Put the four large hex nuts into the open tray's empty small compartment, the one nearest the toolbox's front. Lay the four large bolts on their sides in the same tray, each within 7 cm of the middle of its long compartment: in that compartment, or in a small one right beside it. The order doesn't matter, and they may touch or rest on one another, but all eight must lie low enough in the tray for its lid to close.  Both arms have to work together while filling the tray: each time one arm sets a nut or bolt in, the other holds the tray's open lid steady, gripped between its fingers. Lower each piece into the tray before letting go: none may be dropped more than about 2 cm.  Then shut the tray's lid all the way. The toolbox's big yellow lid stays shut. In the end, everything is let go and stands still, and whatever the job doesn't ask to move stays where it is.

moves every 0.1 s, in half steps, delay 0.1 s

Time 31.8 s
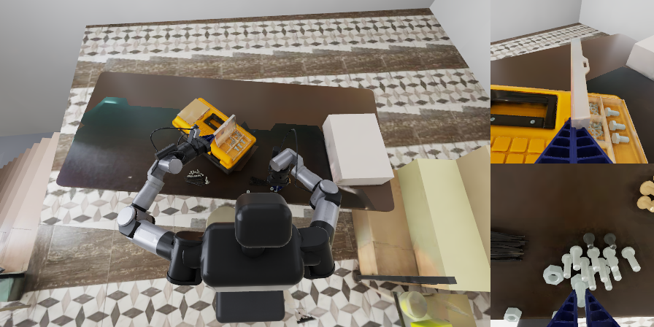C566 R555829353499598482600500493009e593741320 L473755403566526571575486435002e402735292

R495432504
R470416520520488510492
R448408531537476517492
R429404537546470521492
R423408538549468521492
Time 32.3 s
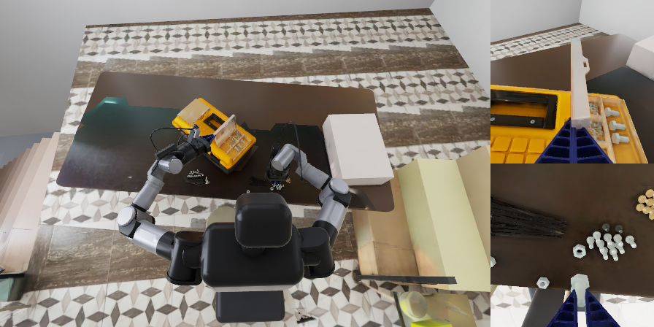C566 R548809358492600500600508504009e600735320 L473755403566526571575486435002e402735292

R422408540551468522492
R422406540551468522492
R423408538549468521492
R424412536549468521492
R427424536549470521492
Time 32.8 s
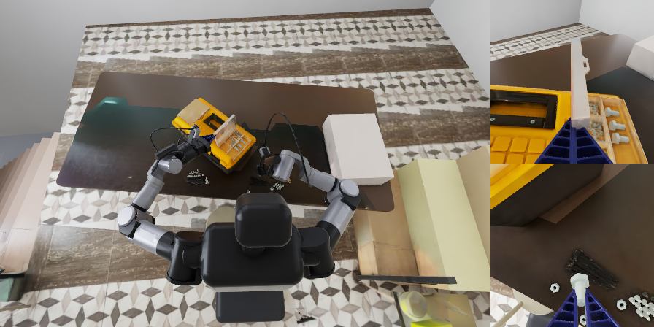C566 R527785369468586539591517538009e607730318 L473755403566526571575486435002e402735292

R430436536549470521492
R421454541546470521492
R410468549545472520492
R409498550541474518492
R415522552540474517492
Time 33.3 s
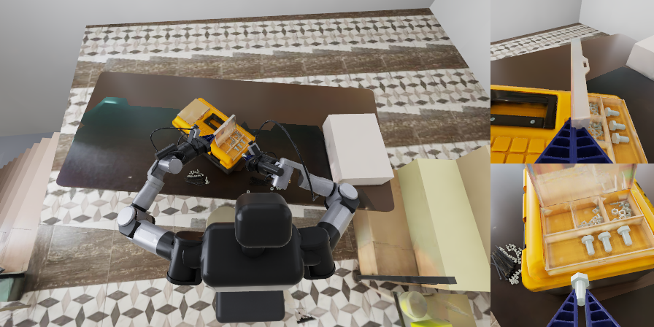C566 R503770383437550559571506570009e605737315 L473755403566526571575486435002e402735292

R437534543526482512492
R454534536514490508492e460538498
R474530523508496503492e470528498
R489534512
R495528504
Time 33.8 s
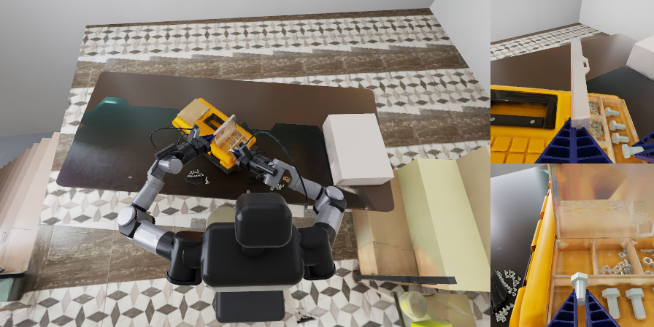C566 R492777391429537559564499577009e598746314 L473755403566526571575486435002e402735292

R498526499
R500514500
R498506499
hold
hold
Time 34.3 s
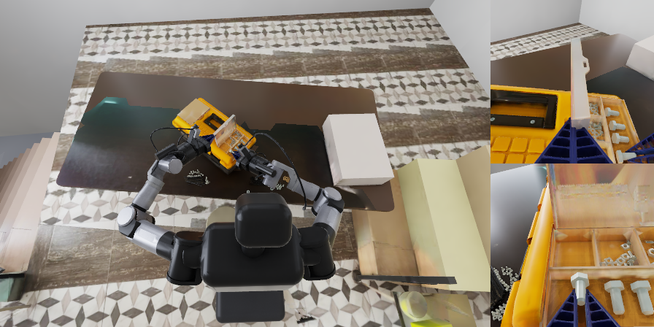C566 R491781391429538559564500577009e597748313 L473755403566526571575486435002e402735292

R500500500500500500516
R500500500500500500516
R500500500500500500512
hold
hold
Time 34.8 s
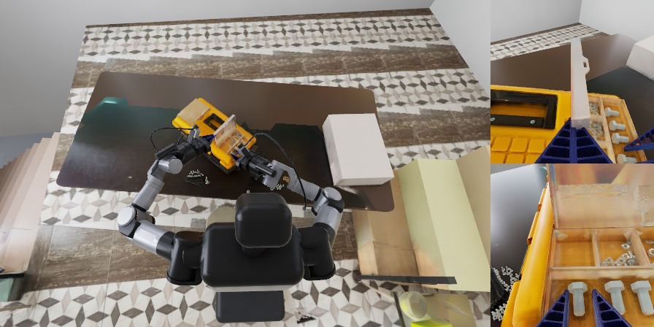C566 R491781391429538559564500577024e597748313 L473755403566526571575486435002e402735292

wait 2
R502488497
R506478495
R517458483498498499500
R526448472
R542454442494494488500
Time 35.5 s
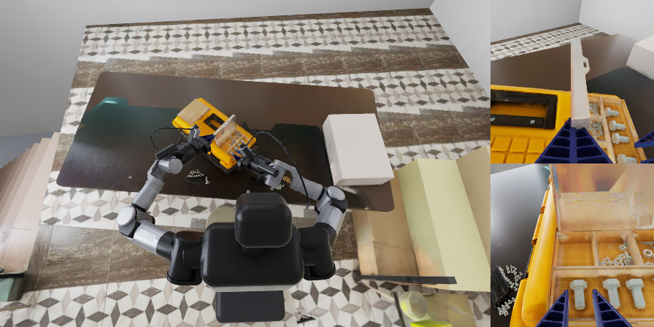C566 R494776388429539559564500577024e601745313 L473755403566526571575486435002e402735292

R557472411487490481500
R558508403488488476505
R552542404486486475505
R538582417481486472500
R528604434481486472500
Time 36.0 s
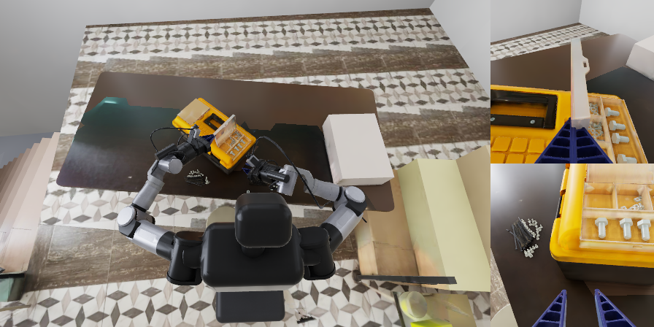C566 R508778367434559546556498583028e613734310 L473755403566526571575486435002e402735292

R517616446483486475500
R516620455485490477500e477538498
R513618455485490477500e471544499
R512614457484490478500
R511596471489494485500
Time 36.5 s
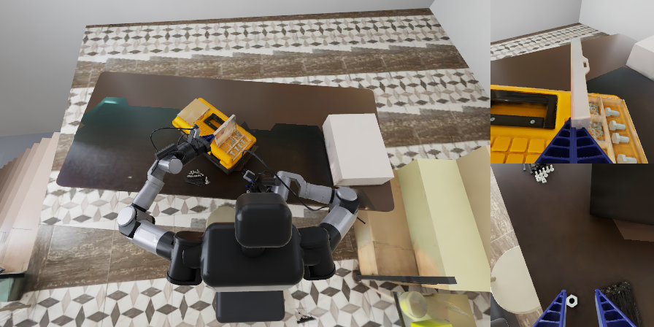C566 R512807354444578529545499589028e610740310 L473755403566526571575486435002e402735292

R510580483494498491500
R504554491
R502536494
R500516500
R501506498
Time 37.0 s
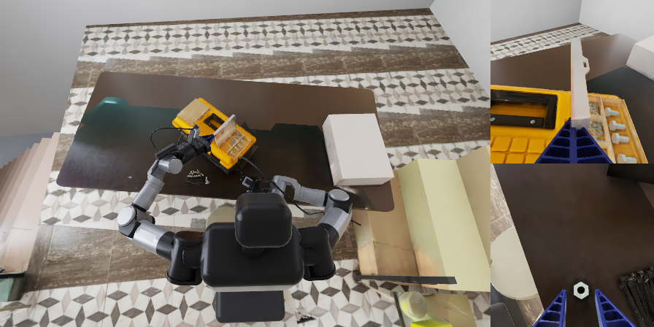C566 R513823350449582525544500590028e606745310 L473755403566526571575486435002e402735292

hold
hold
R500510500
R502518501
R504534498
R503542500
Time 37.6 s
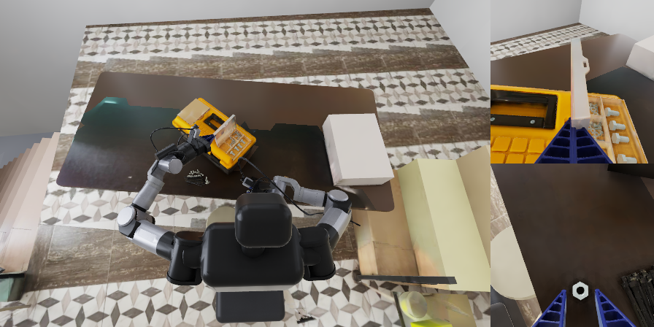C566 R513826351448582525543499590028e605747309 L473755403566526571575486435002e402735292

R504536498
R503526500
R501514498500500500472
R501506498500500500472
R501500498500500500486
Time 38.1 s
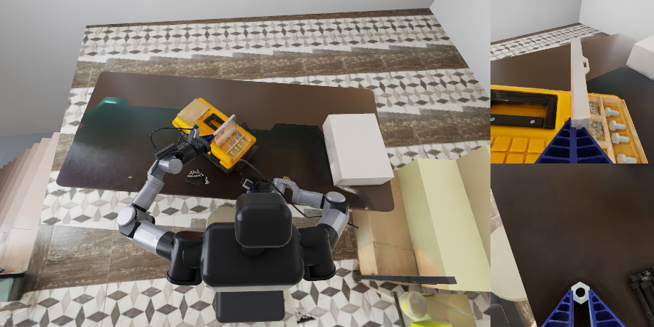C566 R513832351448582525544500590016e604749308 L473755403566526571575486435002e402735292

R501500498500500500486
R501500498500500500486
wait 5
R500488500
R500474500
R499444504
R498422506
R489396522502504504490
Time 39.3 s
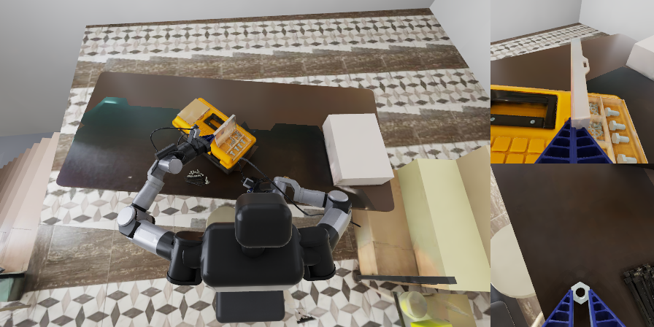C566 R514824350449582525544500590016e605745309 L473755403566526571575486435002e402735292

R485380531504506505490
R481370540506508505490
R479370542504508505490
R478370548505508506490
R477372555506510505490e477464532
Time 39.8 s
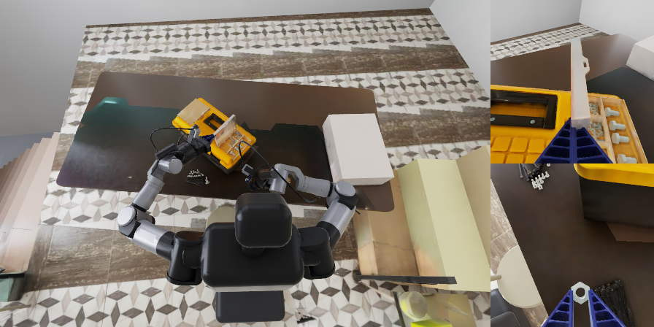C566 R510790360448579531551500586016e604733318 L473755403566526571575486435002e402735292

R459392567505510506490e453476538
R441408581506512509490
R432446594505512506490
R420476603504512505490
R421502599502512504490
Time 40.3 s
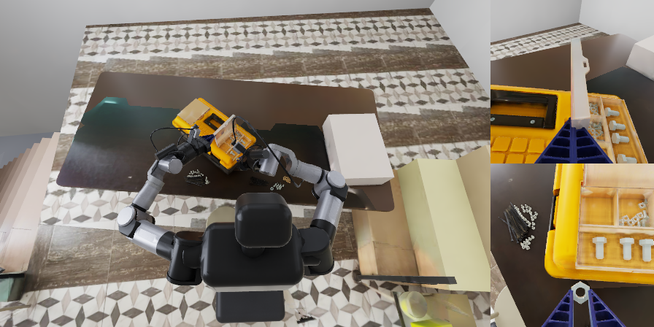C566 R494772381447575539559500580016e589727327 L473755403566526571575486435002e402735292

R424510595502510504490
R438516576502508501490
R451516561502506501490
R471524536
R485532517
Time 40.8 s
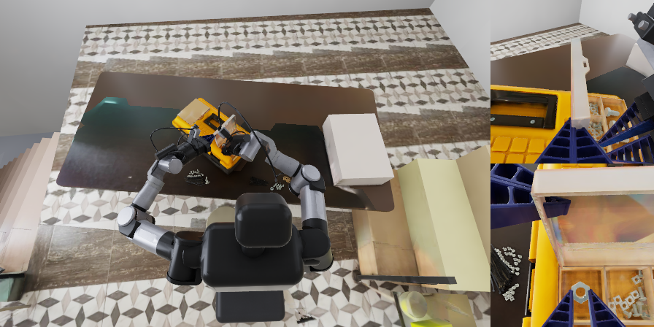C566 R480775398447573544564500577016e569726331 L473755403566526571575486435002e402735292

R495532506
R497528500
R500514500
R498504499
hold
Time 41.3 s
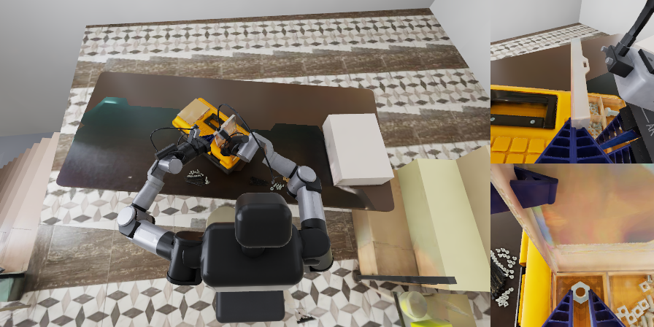C566 R479780400448573544564500577016e566728331 L473755403566526571575486435002e402735292

hold
R498500499500500500514
R498500499500500500508
R498500499500500500505
hold
hold
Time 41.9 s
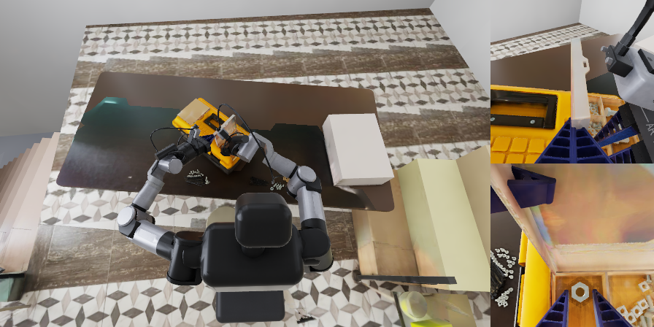C566 R479780400448573544564500577024e566728331 L473755403566526571575486435002e402735292

hold
R502490497
R505480496
R518462488
R528448478
R551460453498504499500
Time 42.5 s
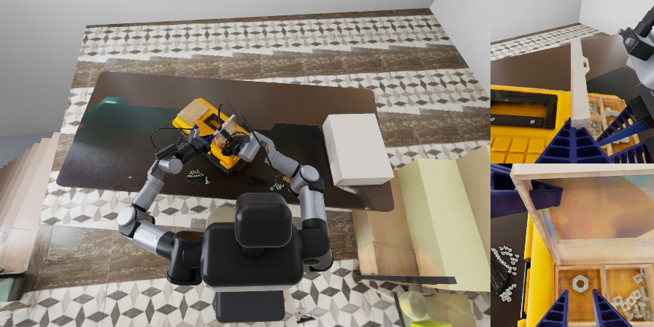C566 R481775398448573544564500576024e570727331 L473755403566526571575486435002e402735292

R573480434497506498500
R585494423498504496500
R589494419498506496500
R588508416497506498500
R586518419497506498500e586526453
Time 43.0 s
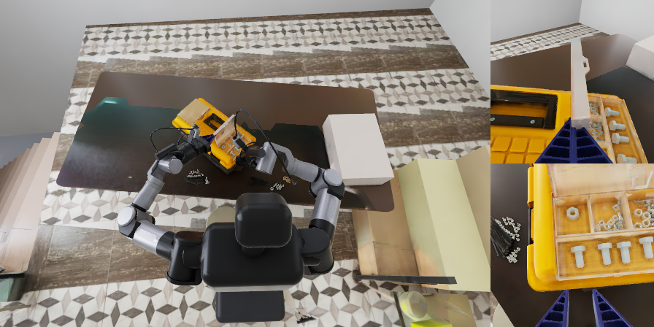C566 R502771380453576545569500572024e592727326 L473755403566526571575486435002e402735292

R585540421498506496506e578532448
R577552425497506498506
R573570427495506496500
R569578432495508496500
R568586430495508496500
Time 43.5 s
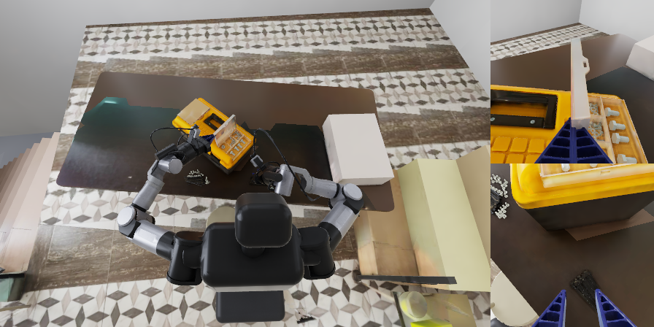C566 R523784362458578547574500567029e612733312 L473755403566526571575486435002e402735292

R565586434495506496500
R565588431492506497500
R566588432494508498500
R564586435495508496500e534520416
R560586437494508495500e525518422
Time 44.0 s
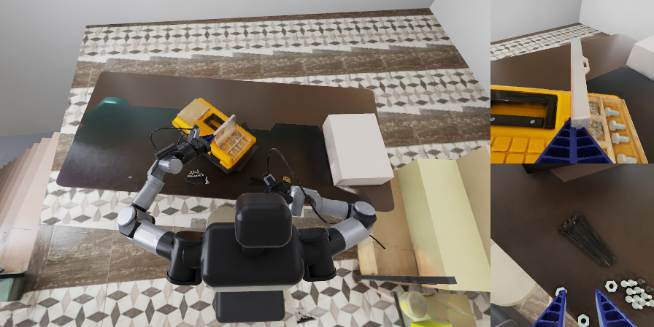C566 R540806346463580547579500562029e624738293 L473755403566526571575486435002e402735292

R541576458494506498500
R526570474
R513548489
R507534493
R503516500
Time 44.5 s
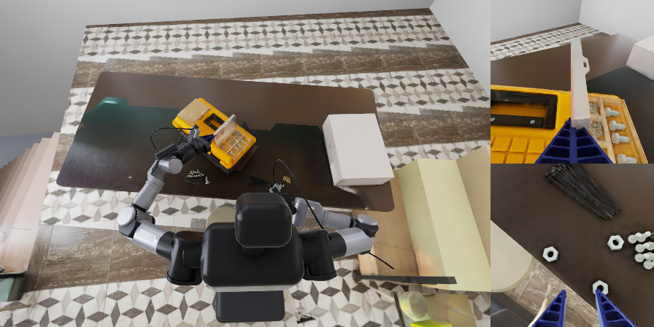C566 R547822338466582546581500559029e627742282 L473755403566526571575486435002e402735292

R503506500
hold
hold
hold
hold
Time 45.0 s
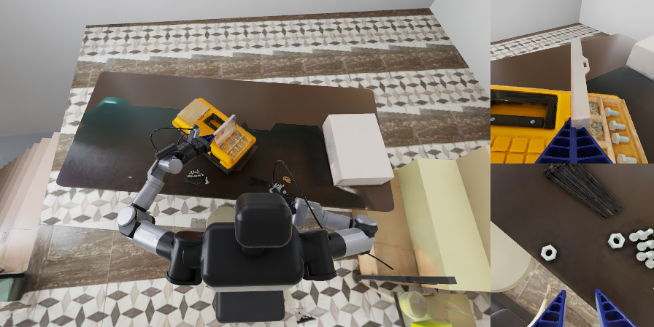C566 R547823338466582546581500559029e627742282 L473755403566526571575486435002e402735292

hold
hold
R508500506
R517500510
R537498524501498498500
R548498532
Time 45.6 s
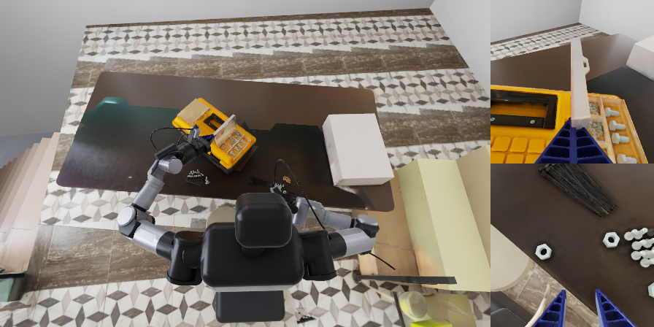C566 R550823339465582545580501560029e628740282 L473755403566526571575486435002e402735292

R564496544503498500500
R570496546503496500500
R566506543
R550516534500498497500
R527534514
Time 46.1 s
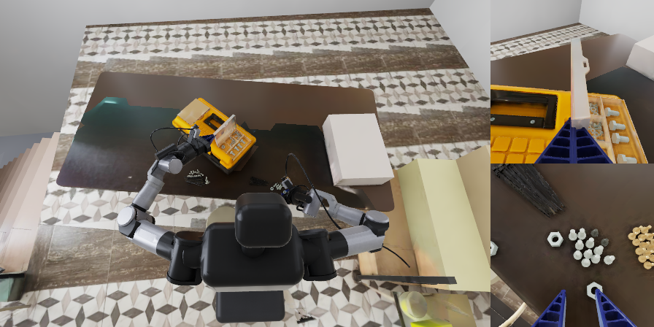C566 R565824349464582545578500562029e632730283 L473755403566526571575486435002e402735292

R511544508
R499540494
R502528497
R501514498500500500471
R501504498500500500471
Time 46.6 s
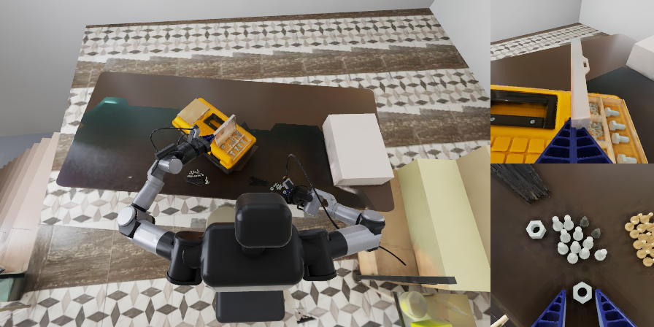C566 R567832351465582545578500562023e630733284 L473755403566526571575486435002e402735292

R498500499500500500485
R498500499500500500486
R500500497500500500486
R498500499
R500500500
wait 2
R500488500
R500476500
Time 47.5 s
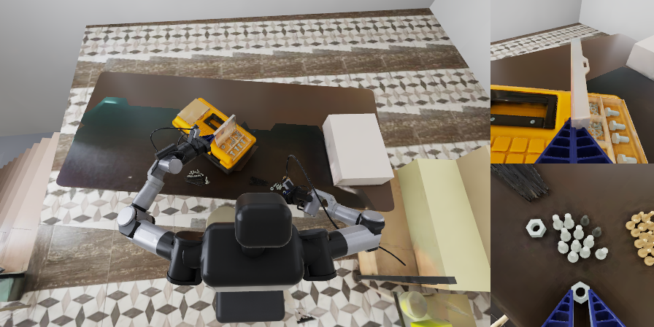C566 R567831350465582545578500562016e630732284 L473755403566526571575486435002e402735292

R496450502
R493430503
R463414520502496501490
R435410532503494502490
R415408542505492504490
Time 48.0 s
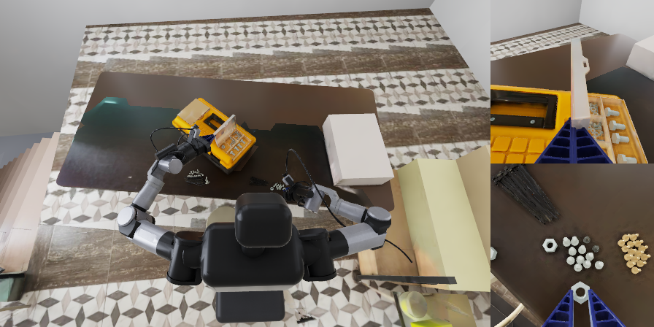C566 R561814354464582544577500563016e631725289 L473755403566526571575486435002e402735292

R411412541502492504490
R409410548505492504490
R410410546506492502490e457516566
R408412545503492502490
R410410546503494502490
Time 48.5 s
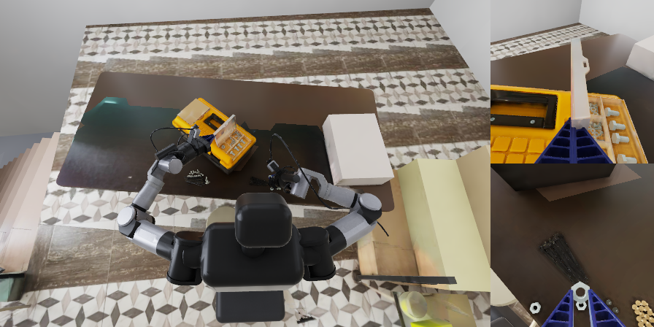C566 R540794363460581543573501568016e623726303 L473755403566526571575486435002e402735292

R409414550505494504490
R408418549505492504490
R406432555503492502490
R399442560503494502490
R397470564503494502490
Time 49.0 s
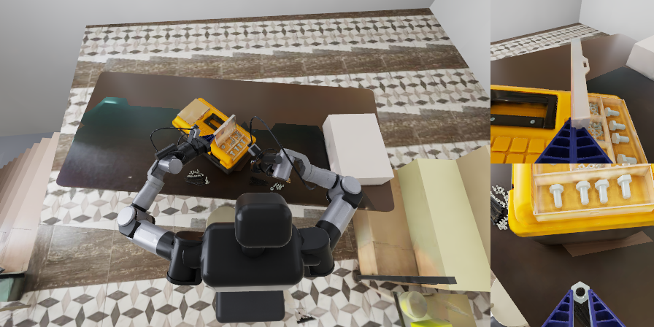C566 R515774376454578542569501573016e604725321 L473755403566526571575486435002e402735292

R393490566503494502490e390510543
R401506564502496501490e389512533
R408510562502496501490
R430516553
R448520541
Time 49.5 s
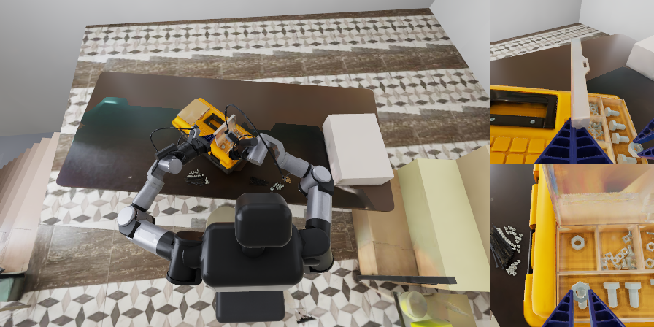C566 R489773391450576541564500577016e578725331 L473755403566526571575486435002e402735292

R471526526
R487530515
R498530506
R500526500
R501514498
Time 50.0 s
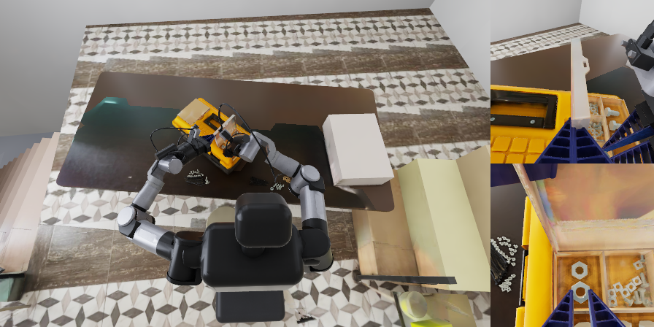C566 R483780396451577542565500576016e569727331 L473755403566526571575486435002e402735292

R500506500
hold
hold
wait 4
R500500500500498500514
R500500500500498500508
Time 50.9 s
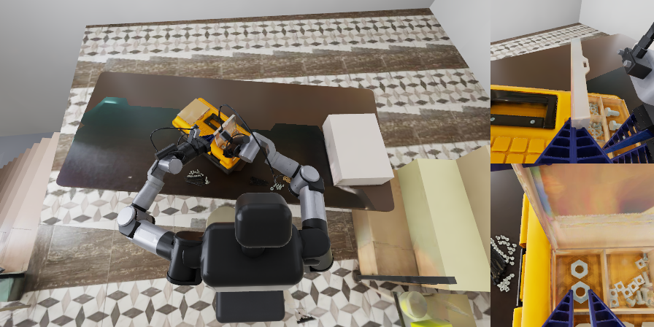C566 R483780396451577541564500577017e569727331 L473755403566526571575486435002e402735292

R501500498500500500505
hold
hold
hold
R504490498
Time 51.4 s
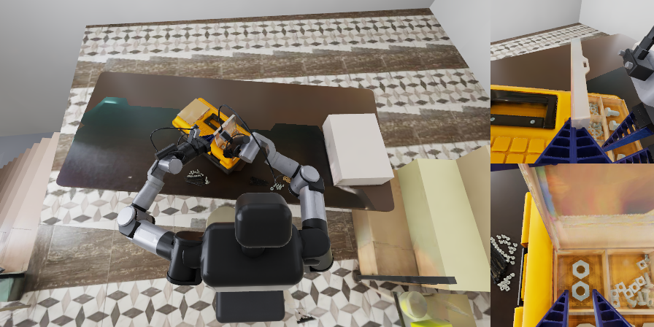C566 R483780396451577541564500577024e569727331 L473755403566526571575486435002e402735292

R506480495
R515462486
R524448478500502500500
R546460454500508500500
R565476431498512499500
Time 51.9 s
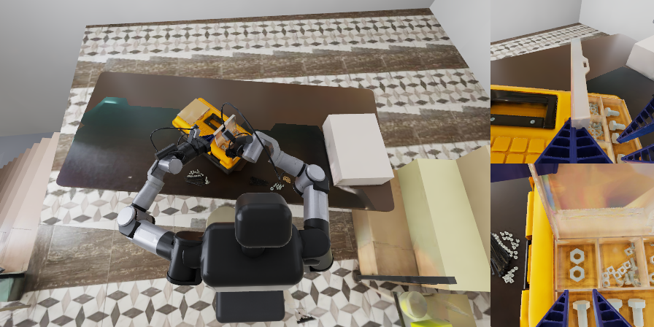C566 R488773392452577542566500575024e576725331 L473755403566526571575486435002e402735292

R579496414497514498500
R579496411498514499500
R576520412498514499506
R571538416498514499506e564540460
R564564418497516498500e553552454
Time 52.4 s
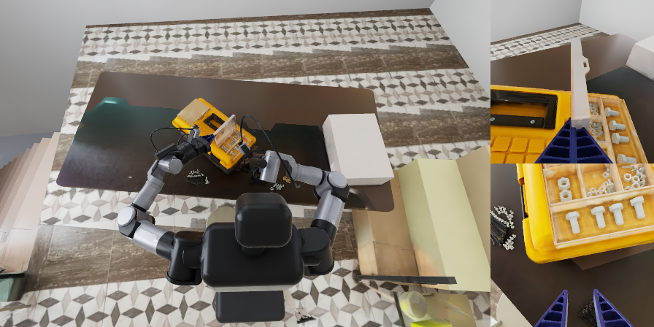C566 R511776370461579548578500563029e597729323 L473755403566526571575486435002e402735292

R558576426497518498500
R553590427495514496500
R549594432495514496500
R548598434494516498500
R548598434494516498500
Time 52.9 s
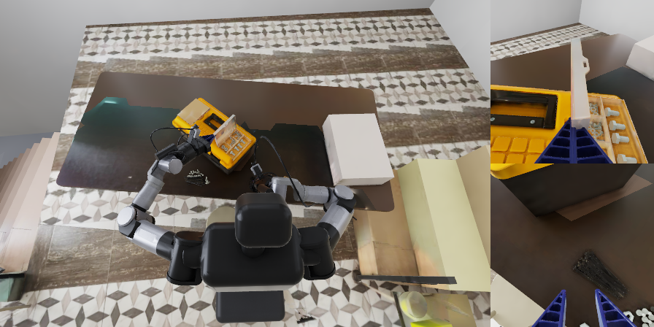C566 R525797353471580552587500549029e607742310 L473755403566526571575486435002e402735292

R546596437494514498500e523554428
R541594441494514498500e518552427
R526582457496510499500
R516572472
R508548489
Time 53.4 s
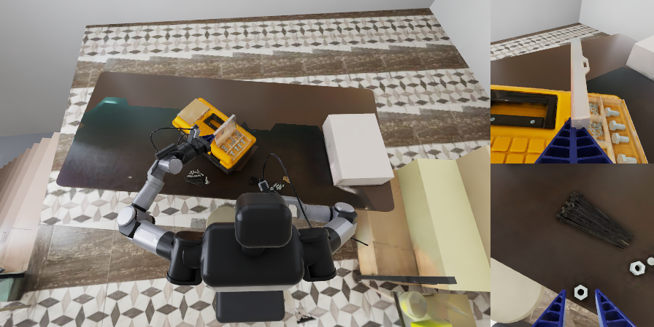C566 R533819342477581553592500540029e612752296 L473755403566526571575486435002e402735292

R505532494
R500514500
R501506498
hold
hold
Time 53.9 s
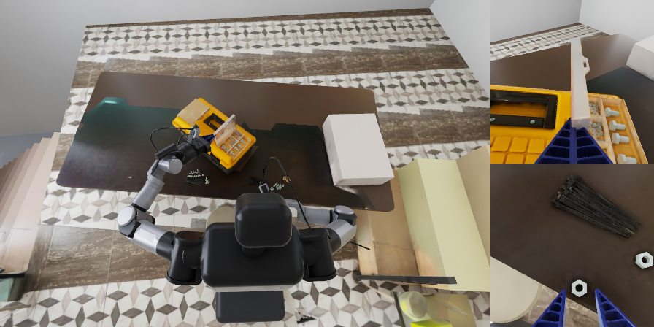C566 R534823341477582552592500540029e612754293 L473755403566526571575486435002e402735292

R499510502
R499518502500502500500
R500532497
R500542497
R502536497
R501524498500502500500
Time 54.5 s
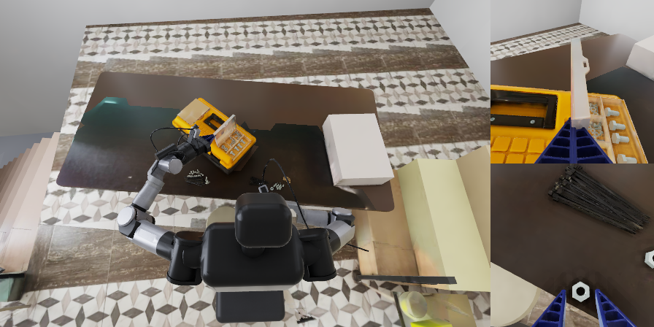C566 R534830342477582553592500540029e611756292 L473755403566526571575486435002e402735292

R500512500500502500472
R500506497498502499472
R500500500500500500485
R500500500500500500486
R501502498500500500486
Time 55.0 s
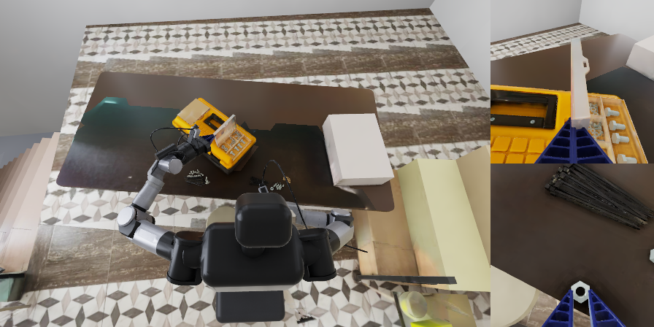C566 R534832342478582553592500539016e610757291 L473755403566526571575486435002e402735292

R500500500
hold
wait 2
R500488500
R500476500
R496446505
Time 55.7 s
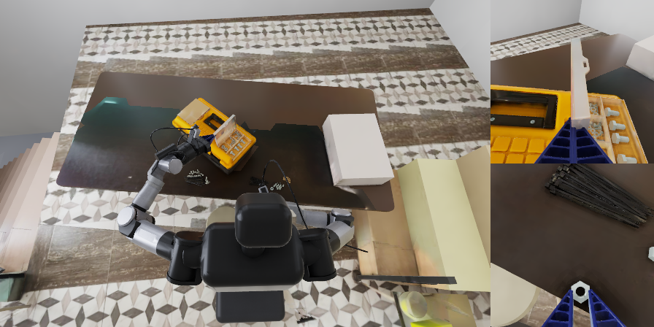C566 R534831341478582553592500539016e610756292 L473755403566526571575486435002e402735292

R495424506
R476404530503492502490
R462394546505486504490
R453386565508484503490e478472558
R449388567508482503490e471472558
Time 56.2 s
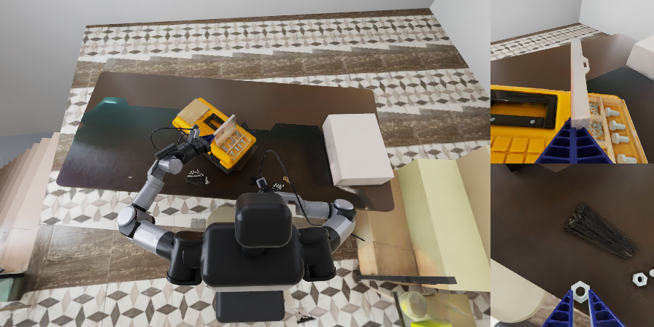C566 R528807348473582551589500546016e609748303 L473755403566526571575486435002e402735292

R446388567508484506490
R451390568508484503490
R446394572508484503490
R439398577506484505490
R430420583506482505490
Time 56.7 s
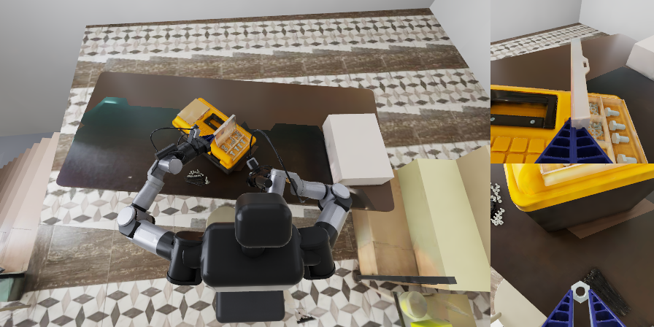C566 R515782363463579549581501559016e600739317 L473755403566526571575486435002e402735292

R422436591506482505490
R416468592505484504490
R412486597505486504490
R417508588503486502490
R421512586503488502490
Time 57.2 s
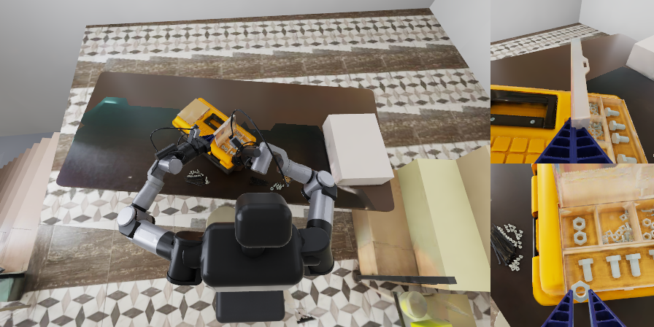C566 R490772388450574546568500574016e580731328 L473755403566526571575486435002e402735292

R436518567502492501490
R450518555502494501490
R472526532
R487530518
R495530506
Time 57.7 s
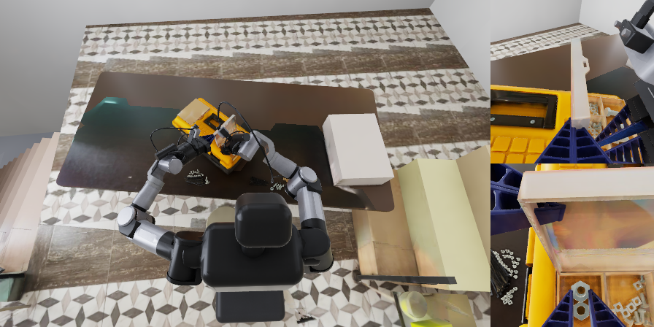C566 R479777400447573544564500577016e566729330 L473755403566526571575486435002e402735292

R500528500
R501516498
R500506500
hold
hold
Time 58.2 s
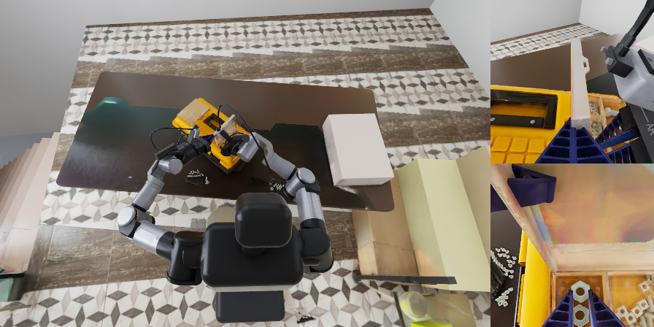C566 R479781400447573544564500577016e565731330 L473755403566526571575486435002e402735292

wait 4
R500500500500500500514
R500500500500500500508
R500500500500500500505
hold
hold
